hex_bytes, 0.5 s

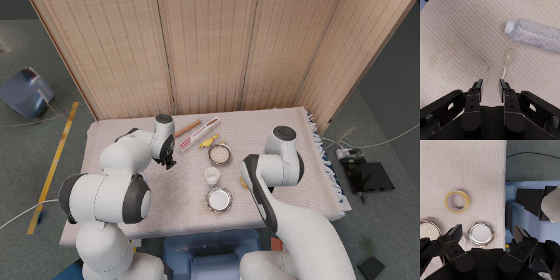R 230 921 419, 0 100 -2, 3 -2 -100, 85. L -210 1091 580, -11 99 -11, -74 0 67, 26. Camera 1228, 1 83 56, 100 -1 0

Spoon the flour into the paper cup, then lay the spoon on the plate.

8008008008008008000037388708B07D081697CB05
